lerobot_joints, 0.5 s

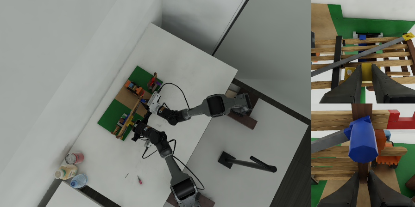R joints 43 127 -71 69 -42 -41, 473 -44 51, 90 -3 -44, -2 -100 2, 12. L joints -35 109 -75 46 31 109, 450 92 112, 68 1 -73, -2 100 -1, 14. Camera 291 131 1440, 8 -14 -99, -86 -50 0
{"right_j1.pos": 43.1, "right_j2.pos": 127.1, "right_j3.pos": -71.5, "right_j4.pos": 68.5, "right_j5.pos": -42.0, "right_j6.pos": -41.5, "right_grip.pos": 13, "left_j1.pos": -34.9, "left_j2.pos": 109.4, "left_j3.pos": -75.1, "left_j4.pos": 45.8, "left_j5.pos": 31.2, "left_j6.pos": 108.9, "left_grip.pos": 15}

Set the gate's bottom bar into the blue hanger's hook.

{"right_j1.pos": 43.1, "right_j2.pos": 127.1, "right_j3.pos": -71.4, "right_j4.pos": 68.6, "right_j5.pos": -42.0, "right_j6.pos": -41.5, "right_grip.pos": 10, "left_j1.pos": -34.6, "left_j2.pos": 109.2, "left_j3.pos": -74.5, "left_j4.pos": 45.6, "left_j5.pos": 30.3, "left_j6.pos": 109.7, "left_grip.pos": 30}
